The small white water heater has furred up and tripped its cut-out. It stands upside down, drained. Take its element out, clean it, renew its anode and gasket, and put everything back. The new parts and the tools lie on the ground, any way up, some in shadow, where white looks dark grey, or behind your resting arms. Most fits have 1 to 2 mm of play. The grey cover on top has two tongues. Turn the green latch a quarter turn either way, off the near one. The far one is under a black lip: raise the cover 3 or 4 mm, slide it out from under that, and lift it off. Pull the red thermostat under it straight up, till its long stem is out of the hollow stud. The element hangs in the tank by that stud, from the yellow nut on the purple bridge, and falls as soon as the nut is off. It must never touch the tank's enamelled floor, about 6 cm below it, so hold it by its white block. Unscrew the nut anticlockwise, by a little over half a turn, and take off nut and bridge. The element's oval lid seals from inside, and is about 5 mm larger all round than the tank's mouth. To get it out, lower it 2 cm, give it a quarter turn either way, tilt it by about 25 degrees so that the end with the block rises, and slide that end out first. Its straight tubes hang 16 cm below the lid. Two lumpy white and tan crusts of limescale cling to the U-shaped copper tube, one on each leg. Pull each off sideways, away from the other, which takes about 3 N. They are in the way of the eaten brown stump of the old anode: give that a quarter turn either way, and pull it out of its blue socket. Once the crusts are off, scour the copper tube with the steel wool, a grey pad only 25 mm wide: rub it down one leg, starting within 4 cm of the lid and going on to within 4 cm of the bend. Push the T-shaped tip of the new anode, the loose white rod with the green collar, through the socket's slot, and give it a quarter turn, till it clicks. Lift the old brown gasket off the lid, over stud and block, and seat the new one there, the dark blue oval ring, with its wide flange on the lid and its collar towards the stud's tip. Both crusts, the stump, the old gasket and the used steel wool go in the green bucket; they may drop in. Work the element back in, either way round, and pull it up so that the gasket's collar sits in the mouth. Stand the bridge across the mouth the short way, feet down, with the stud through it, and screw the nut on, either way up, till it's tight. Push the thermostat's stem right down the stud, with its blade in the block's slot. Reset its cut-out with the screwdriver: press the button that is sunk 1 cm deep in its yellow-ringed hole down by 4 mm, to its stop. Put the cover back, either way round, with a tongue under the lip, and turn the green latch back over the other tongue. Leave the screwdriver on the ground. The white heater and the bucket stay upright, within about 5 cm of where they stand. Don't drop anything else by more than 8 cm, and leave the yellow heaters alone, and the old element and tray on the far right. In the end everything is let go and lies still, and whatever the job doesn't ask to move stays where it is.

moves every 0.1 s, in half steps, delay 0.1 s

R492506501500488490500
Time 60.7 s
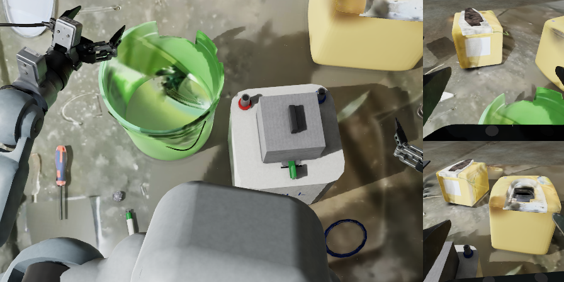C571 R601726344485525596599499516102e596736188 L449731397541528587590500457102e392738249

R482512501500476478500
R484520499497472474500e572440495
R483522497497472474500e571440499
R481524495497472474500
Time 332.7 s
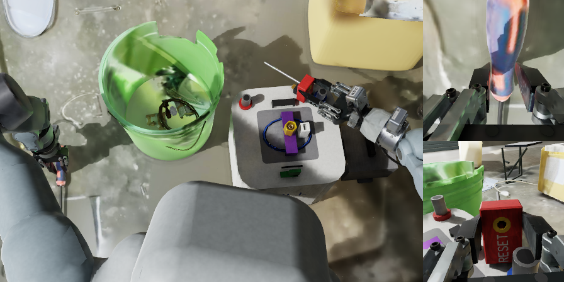C571 R557785384420516557558501581040e630723265 L398858346503598483599499512026e410700329

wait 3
R500466500
R500430500
R488418500498492490490
R473428499496484480490
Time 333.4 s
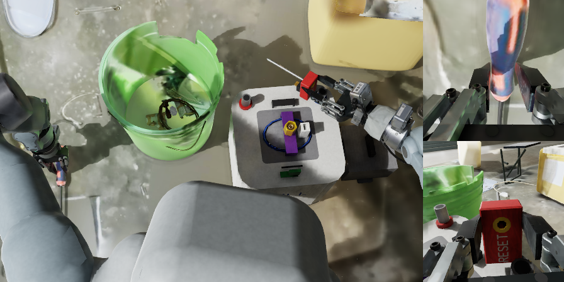C571 R558777383420520556557501582040e633718264 L398858346503598483599499512026e410700329

R471444495495480472490
R476458490494480469490
R479466488492480469490e509468515
R479468488492480469490e504474520
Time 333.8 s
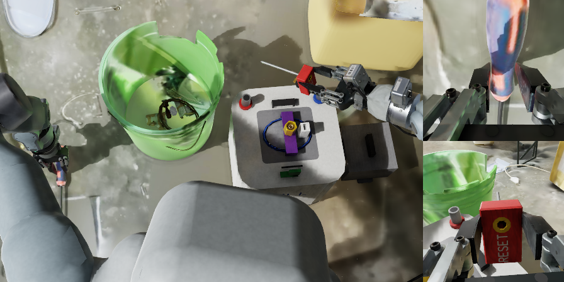C571 R553769381420541543545495589040e637710267 L398858346503598483599499512026e410700329

R482468489494482467490
R482466489494482467490
R483470483494482467490
R484474483494482467490
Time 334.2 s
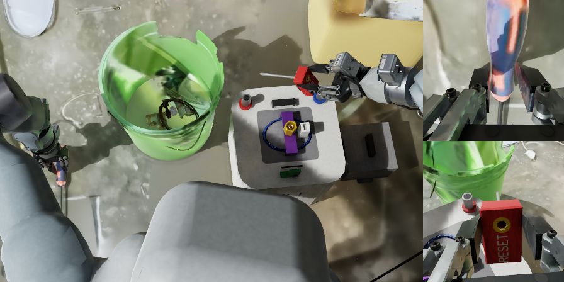C571 R552765378428562531533492594040e637704272 L398858346503598483599499512026e410700329

R482476481492482467490
R482474481494482467490
R484476479494484467490
R485476474494484467490
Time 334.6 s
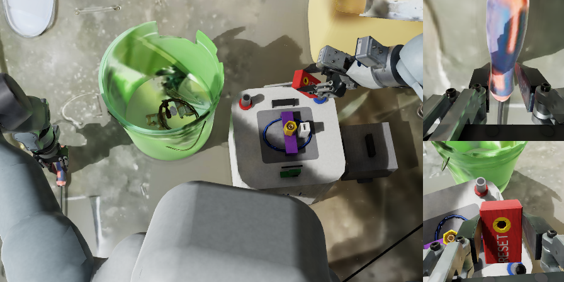C571 R550762374443580519521492598040e635697280 L398858346503598483599499512026e410700329

R485476472493482465490
R485476472493482465490
R487476472495484464490
R490478469495486464490
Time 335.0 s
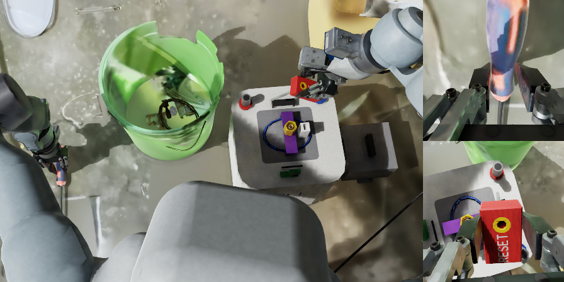C571 R548758368464593509508493599040e631685290 L398858346503598483599499512026e410700329

R490476467495484464490
R490476467495484462490e446310557
R503478475497486464490e437314544
R519484484498490470490
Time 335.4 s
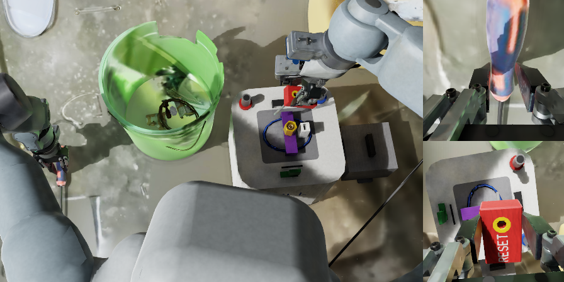C571 R544754361485599502497497600040e623664299 L398858346503598483599499512026e410700329

R514490489498494478490
R504492487499494482490e450426516
R503492493500496488490
R505500493500496490490
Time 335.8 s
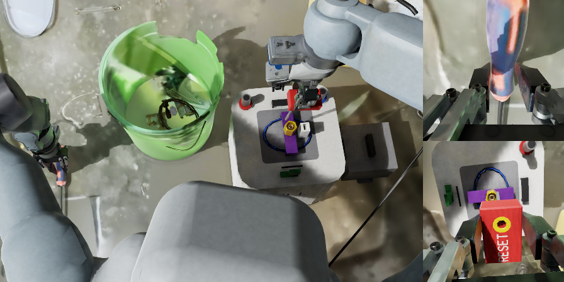C571 R546752358497600501493499600040e613647303 L398858346503598483599499512026e410700329

R504508491498496488490e459458512
R500510490497494486490e450452516
R503504495500496490490
R504502501
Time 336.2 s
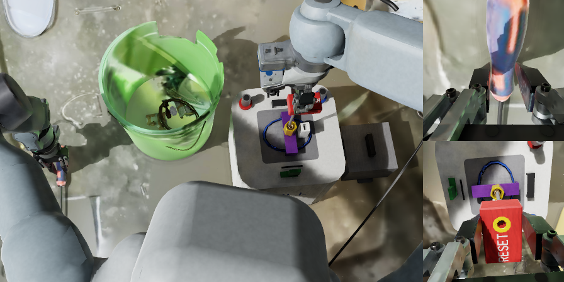C571 R546754356504600499490501600040e608641305 L398858346503598483599499512026e410700329

R502500502e492488500
Re492490500
hold
hold
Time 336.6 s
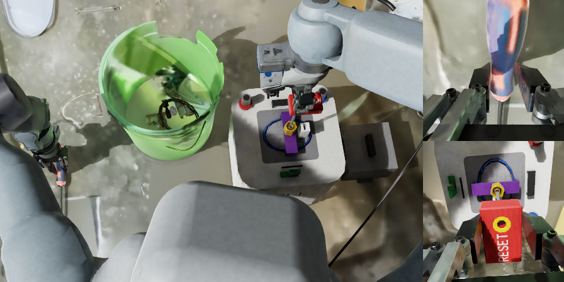C571 R546754356504600499491501600040e606639305 L398858346503598483599499512026e410700329

hold
R500502502
R502504502502498498490
R502506502e474472501
R502506498499498496490e465464500
R506500501
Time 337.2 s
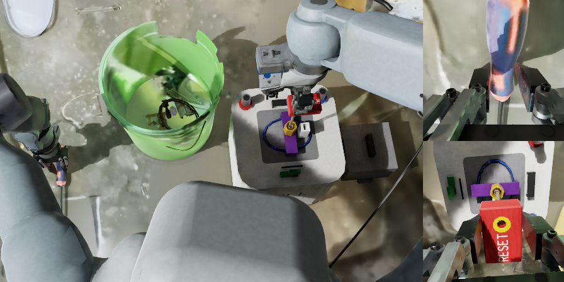C571 R546755356505600500489501599040e604636305 L398858346503598483599499512026e410700329

R504500501
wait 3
R500502502
R501504504
R500508502e476478501
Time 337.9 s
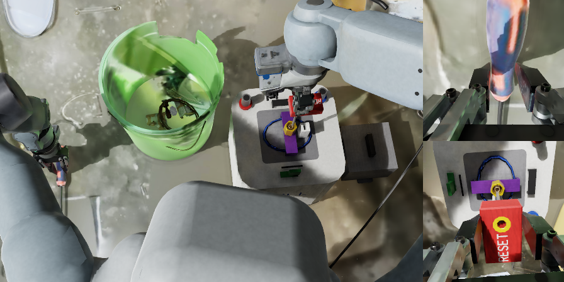C571 R547755356506600500489501599040e601634305 L398858346503598483599499512026e410700329

R500512500e468472502
R507512503
R504514501
R502516500e476488504
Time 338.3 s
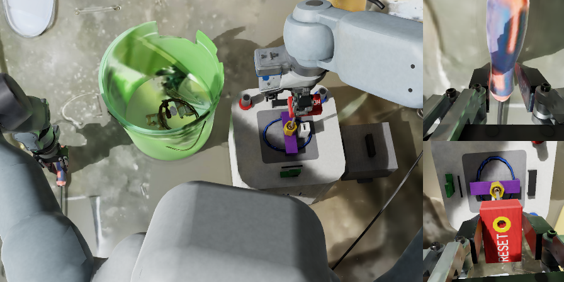C571 R546757356506600500489501599040e597631306 L398858346503598483599499512026e410700329

R502512500e470480502
R506504501
hold
hold
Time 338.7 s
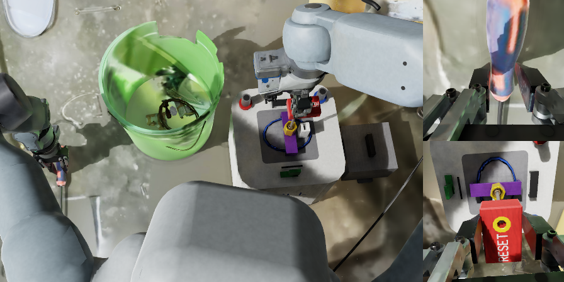C571 R546759356506600500489501599040e594629306 L398858346503598483599499512026e410700329

hold
R502490502
R502480502
R502474502502502498490
R500474502e479468486
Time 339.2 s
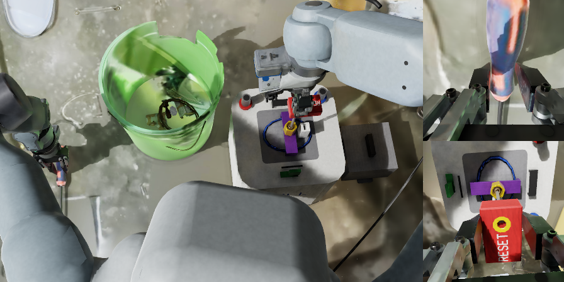C571 R547756357507600500490501599040e593627305 L398858346503598483599499512026e410700329

R498484498e480474490
R502492500
hold
R497500496
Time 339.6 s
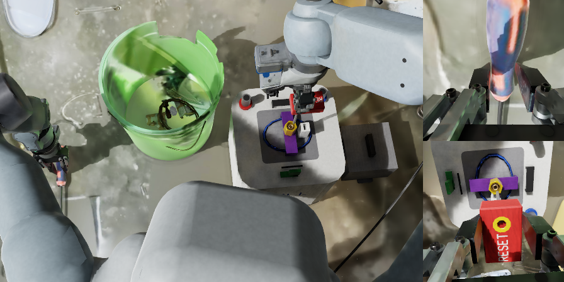C571 R547754357507600500490500600040e591624304 L398858346503598483599499512026e410700329

R497500496
R497500496
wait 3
R496502501
R496504501500498502490
R496504499
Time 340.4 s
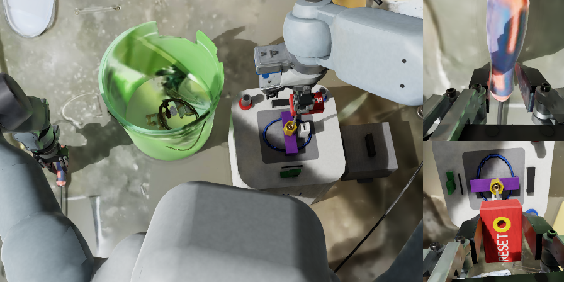C571 R547754357507600500490500599040e591624303 L398858346503598483599499512026e410700329

R498506498498500502490e492494500
R500504498e490494500
R505502503
R503498504
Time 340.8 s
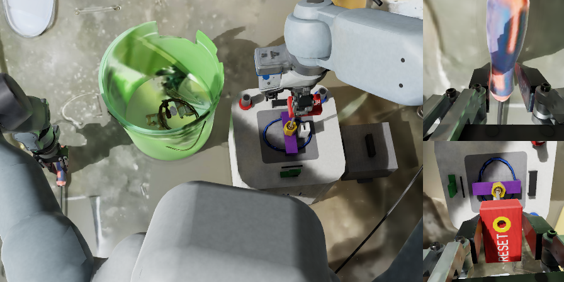C571 R546755356506600500490501599040e590624304 L398858346503598483599499512026e410700329

hold
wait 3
R500504502502500498490
R502508502501500496490
R502512500
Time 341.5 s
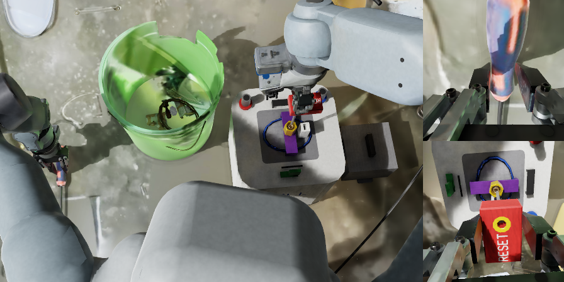C571 R546755357507600501490500599040e590624304 L398858346503598483599499512026e410700329

R502514498
R502516498
R502516500e489502506
R502518500e487502508
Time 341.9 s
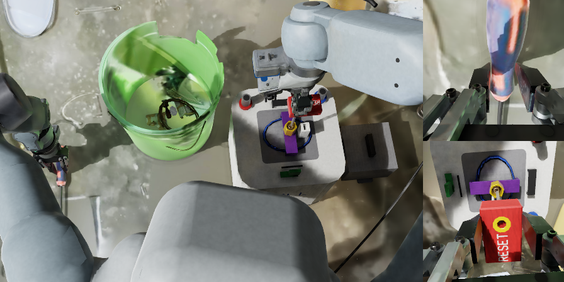C571 R546758356507600500490500599040e589624305 L398858346503598483599499512026e410700329

R504512501
R502506502
hold
hold
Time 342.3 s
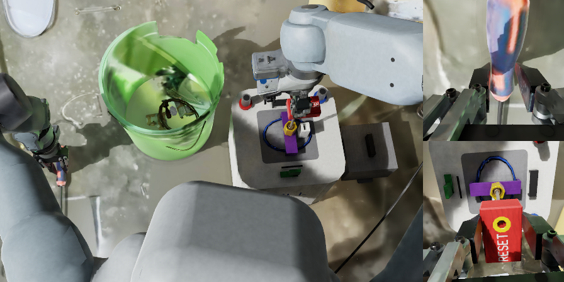C571 R546759356507600500489501599040e587624305 L398858346503598483599499512026e410700329

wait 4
R502490502
R502480502
R502472502
R502470502
R500482500
R498492500
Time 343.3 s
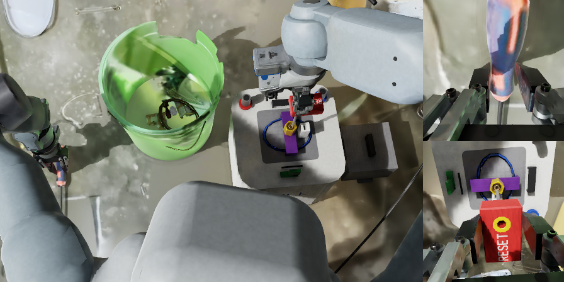C571 R547754357508600500490500599040e587622304 L398858346503598483599499512026e410700329

R496498499
R496498499
R496498499
R495498497
R495498497
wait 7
R500502500
R500506500500498502490
R500508500
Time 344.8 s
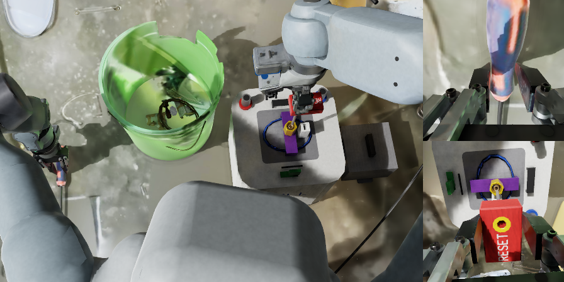C571 R546754357507600501489500599040e588622303 L398858346503598483599499512026e410700329

R502510498498498502490
R502514498
R504516499
R504516501
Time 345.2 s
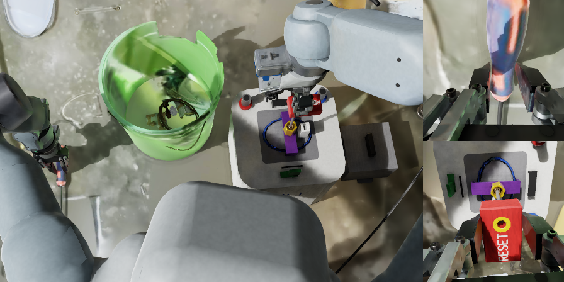C571 R546756356506600500488501599040e589623304 L398858346503598483599499512026e410700329

R503516504
R502518502
R502512502
R502506500
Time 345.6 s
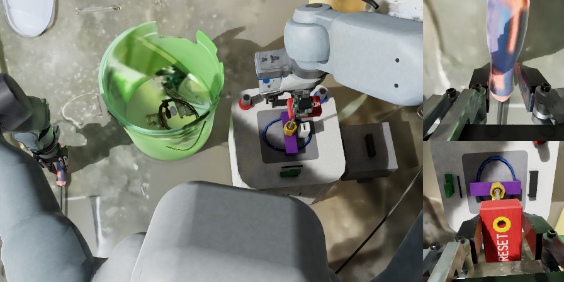C571 R547759356506600500488501599040e589625305 L398858346503598483599499512026e410700329

hold
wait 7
R500526502
R500550502
R502564500
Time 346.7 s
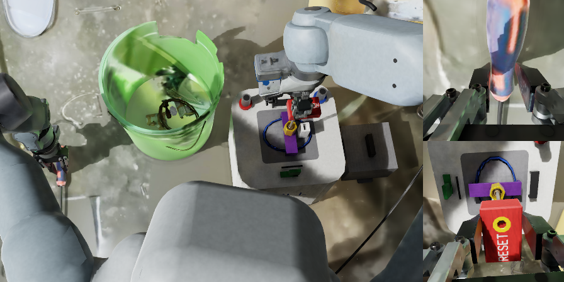C571 R547764356506600500488501599040e588627307 L398858346503598483599499512026e410700329

R502562500
R502558500
R502554500
R502540500
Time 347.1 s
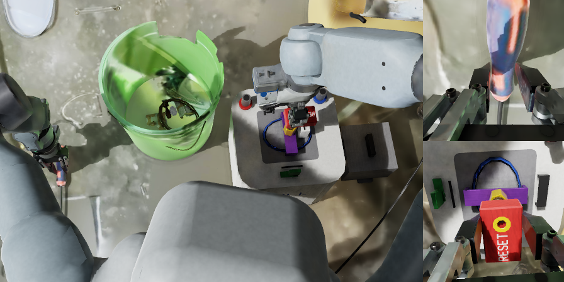C571 R547775356506600500488501599040e588634312 L398858346503598483599499512026e410700329

R502528500e506526511
R500522502e508522509
R500522500
R500520502
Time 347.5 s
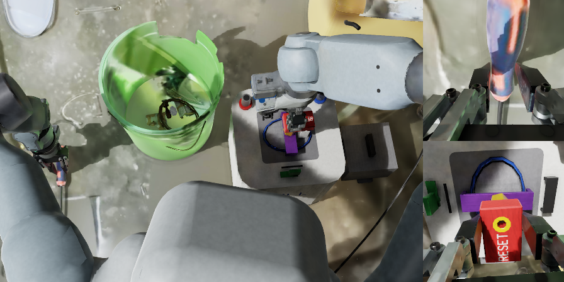C571 R547781356506600500488501599040e588639315 L398858346503598483599499512026e410700329

R500520502
R500512502500500500516
R502506502500500500516
R502504502500500500514
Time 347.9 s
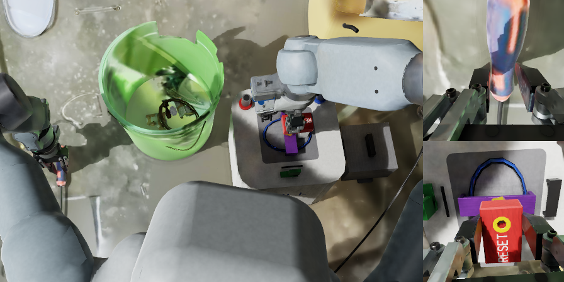C571 R547783356506600500488501599049e588641316 L398858346503598483599499512026e410700329

R500500502500500500505
hold
hold
hold
